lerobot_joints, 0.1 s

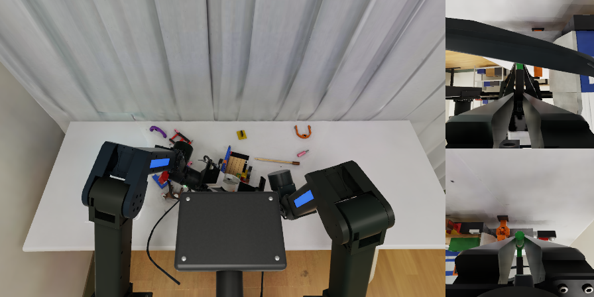R joints 17 120 39 21 -41 -46, 302 -38 47, 18 72 -67, -97 25 1, 12. L joints -15 129 70 -33 62 92, 315 12 99, -22 -85 -48, 97 -26 1, 11. Camera 21 13 852, 52 1 -85, 2 -100 0
{"right_j1.pos": 17.2, "right_j2.pos": 119.9, "right_j3.pos": 39.0, "right_j4.pos": 21.0, "right_j5.pos": -40.6, "right_j6.pos": -45.6, "right_grip.pos": 14, "left_j1.pos": -15.3, "left_j2.pos": 129.2, "left_j3.pos": 70.4, "left_j4.pos": -33.1, "left_j5.pos": 61.5, "left_j6.pos": 92.3, "left_grip.pos": 13}

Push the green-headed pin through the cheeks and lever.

{"right_j1.pos": 17.9, "right_j2.pos": 120.0, "right_j3.pos": 38.9, "right_j4.pos": 21.9, "right_j5.pos": -40.1, "right_j6.pos": -44.4, "right_grip.pos": 0, "left_j1.pos": -15.2, "left_j2.pos": 129.3, "left_j3.pos": 70.5, "left_j4.pos": -33.2, "left_j5.pos": 61.5, "left_j6.pos": 92.6, "left_grip.pos": 0}
